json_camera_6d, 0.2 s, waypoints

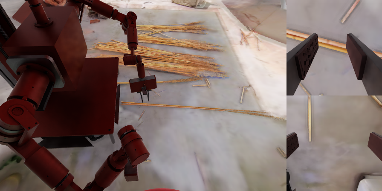R -40 301 700, 3 64 77, 6 76 -64, 94. L 14 29 1099, 12 76 64, -98 18 -4, 36. Camera 951, 0 -63 -78
{"right": {"position": [-0.040, 0.301, 0.700], "rotation": [0.998, -0.061, 0.017, 0.058, 0.765, -0.642], "gripper": 0.094}, "left": {"position": [0.014, 0.029, 1.099], "rotation": [0.146, 0.619, -0.771, -0.982, 0.183, -0.039], "gripper": 0.036}}

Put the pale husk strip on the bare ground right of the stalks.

{"right": {"position": [-0.040, 0.301, 0.700], "rotation": [0.998, -0.061, 0.017, 0.057, 0.765, -0.641], "gripper": 0.094}, "left": {"position": [0.040, -0.011, 1.127], "rotation": [0.412, 0.522, -0.747, -0.899, 0.366, -0.240], "gripper": 0.046}}
